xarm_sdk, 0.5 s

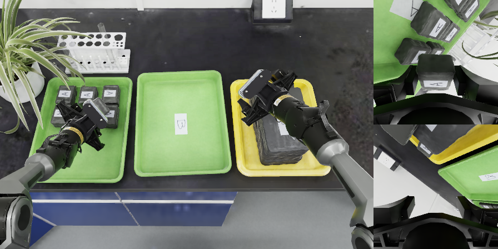R 446 -159 218, 75 28 -60, -60 68 -43, 80. L 427 298 109, 80 -3 -59, 50 58 64, 53. Camera -25 6 896, 48 1 -88, 2 -100 -1
right.set_servo_cartesian([445.8, -159.2, 218.3, -144.5, 42.5, -113.0])
right.set_gripper_position(796)
left.set_servo_cartesian([426.9, 298.3, 108.7, 132.7, 28.9, 111.5])
left.set_gripper_position(523)

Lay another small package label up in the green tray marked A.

right.set_servo_cartesian([461.6, -219.4, 201.6, -164.9, 42.3, -142.9])
right.set_gripper_position(802)
left.set_servo_cartesian([403.2, 363.2, 87.8, 147.1, 29.8, 135.9])
left.set_gripper_position(121)
